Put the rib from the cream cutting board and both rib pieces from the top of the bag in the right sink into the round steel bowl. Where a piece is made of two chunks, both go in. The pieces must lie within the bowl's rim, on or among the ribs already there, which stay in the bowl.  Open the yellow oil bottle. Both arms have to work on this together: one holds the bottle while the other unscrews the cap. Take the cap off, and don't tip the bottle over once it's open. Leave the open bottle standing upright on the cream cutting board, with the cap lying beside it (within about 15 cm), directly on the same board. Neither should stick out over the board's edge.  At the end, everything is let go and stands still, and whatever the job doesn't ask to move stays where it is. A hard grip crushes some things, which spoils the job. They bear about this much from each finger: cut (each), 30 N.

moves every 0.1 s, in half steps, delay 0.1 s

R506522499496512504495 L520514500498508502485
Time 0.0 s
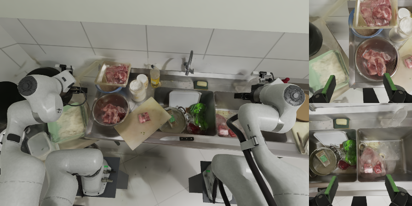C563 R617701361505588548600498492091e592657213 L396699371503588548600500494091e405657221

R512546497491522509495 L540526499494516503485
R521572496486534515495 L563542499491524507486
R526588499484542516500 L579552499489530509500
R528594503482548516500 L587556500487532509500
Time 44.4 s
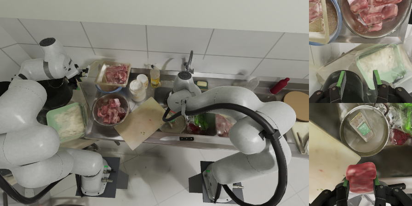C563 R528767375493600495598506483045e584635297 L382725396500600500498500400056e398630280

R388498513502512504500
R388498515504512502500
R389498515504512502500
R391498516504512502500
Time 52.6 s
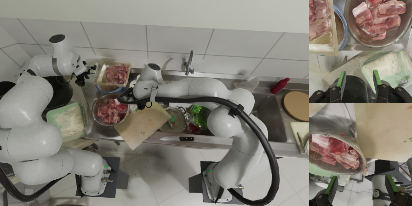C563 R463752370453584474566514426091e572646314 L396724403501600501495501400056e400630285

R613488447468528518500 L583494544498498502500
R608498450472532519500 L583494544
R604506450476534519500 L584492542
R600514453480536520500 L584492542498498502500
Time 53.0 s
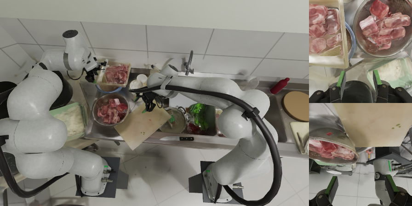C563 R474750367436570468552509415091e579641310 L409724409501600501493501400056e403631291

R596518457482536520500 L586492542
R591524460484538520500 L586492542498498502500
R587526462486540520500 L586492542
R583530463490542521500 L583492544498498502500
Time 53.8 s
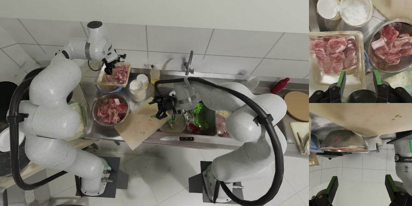C563 R489757365409541494510506401091e586638306 L435722421501600500490501401056e410634305

R574534470491542523500 L585490544
R570536472492540521500 L585490544498498502500
R566538471492538521500 L585490544
R550532470492524513500 L585490546498498502500
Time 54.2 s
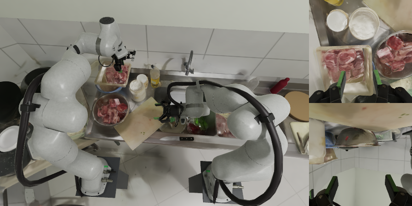C563 R496759366405528513487504401091e588638307 L448721427501600500488500401056e415637313

R536528470493512505500 L585490548
R523522473494504501500 L585490548
R517516474494502499500 L585488548500496502500
R517514472494500497500 L587488548
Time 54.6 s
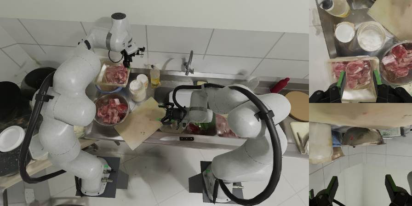C563 R499761365405524518482502402091e588639309 L461721433501600500486500401056e420642321

R517516472494500497500 L587488548500498502500
R515514474494500497500 L587494548
R512508479 L587498546
R508502487 L588506542
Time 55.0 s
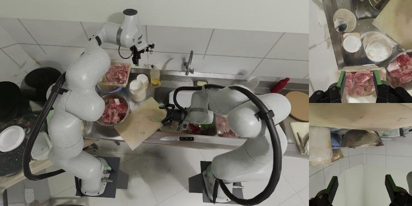C563 R501763363405526518481500402091e589639309 L475720438501600499484500401056e426648329

R501496494 L582510536
R498494498 L561508527
R498494498 L548510522502496504500
R500494500 L536508516504496504500
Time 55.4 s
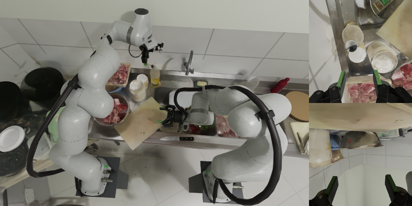C563 R501764362405526518481499402091e589639309 L487724442501600499484499401056e432656335

R500494500 L529506513504494504500
R502494502 L525504511504494504500
R502494502 L517500508504494504500
R502496500 L511498507504494504500
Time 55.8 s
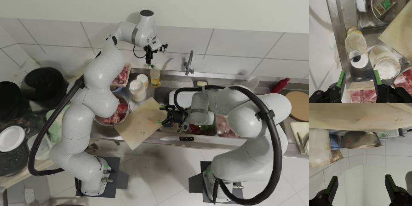C563 R501763362405526518481500402091e589638308 L492726442502600499483499401056e434659338

R500496500 L509498507504494504500
L507500507504494504500
L509500505504494504500
R500502496 L509502505504494504500
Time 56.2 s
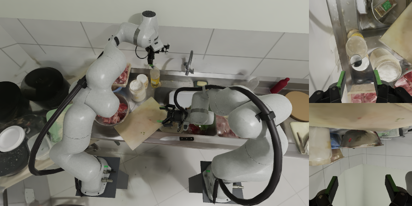C563 R501763362405526518481501402091e589638308 L494727442502600499483499401056e435661338

R500504496 L505498507504492504500
R500504496 L501494508504492504500
L497492508504494504500
L495490507504494504500
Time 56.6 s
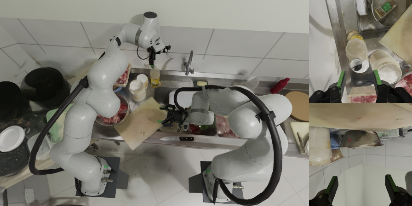C563 R501763362405526518481500402091e589638308 L496728442502600498484499401056e436662339

L493490507504494504500
L493490505504494504500
L491492505504496504500
L494494503
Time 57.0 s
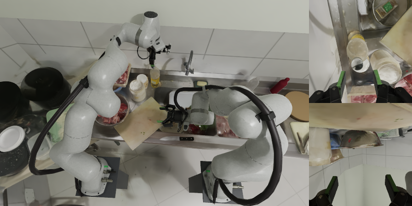C563 R501763362405526518481500402091e589638308 L496728443501600500485500401056e436662339

L496498502
L496500502
hold
hold
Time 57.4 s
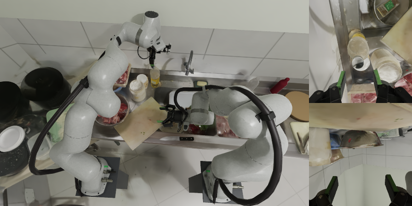C563 R501763362405526518481500402091e589638308 L495727443500600500486500401056e436662339

hold
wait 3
L502518500
L502534502
L502554504
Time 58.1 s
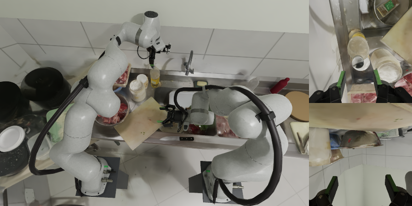C563 R501763362405526518482500402091e589638308 L495728443500600500486500401056e436663339

L503568506
L503570506
L502564504
L500550502
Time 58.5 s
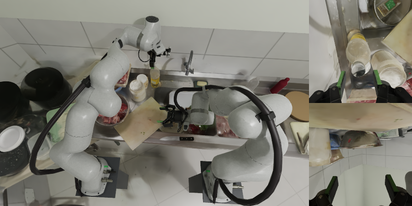C563 R501763362405526518482500402091e589638308 L496738444499600499486499401056e437664340

L500536500
L500522500
L500510502
L498506502504500498460
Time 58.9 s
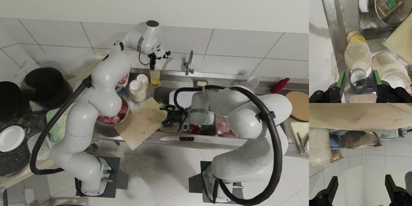C563 R501763362405526518482500402091e589638308 L496742443499600498486498401056e437665341

L498504502504500498460
L498504502504500498460
L500504502504500498461
L498502500502500498471
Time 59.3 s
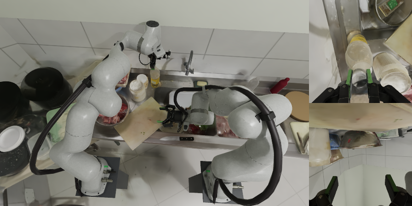C563 R501763362405526518482500402091e589638308 L496742444500600499486499401030e437665341

L498504498502500500471
L496502498502500500471
L498502498
L498502498
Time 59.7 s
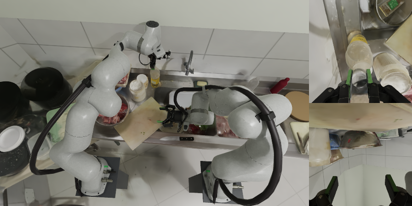C563 R501763362405526518482500402091e589638308 L496742444500600500486500401030e437664340

L498502498
hold
L498478500
L498452500
